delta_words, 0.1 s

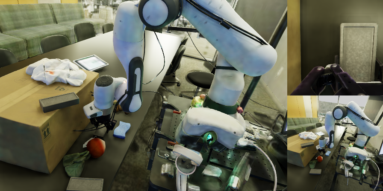R -124 665 684, -3 98 18, 98 6 -18, 54. Camera 678, 8 52 85, 99 -15 0

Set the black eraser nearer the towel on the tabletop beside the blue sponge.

R right 1 up 1 tipaway 0 close 34
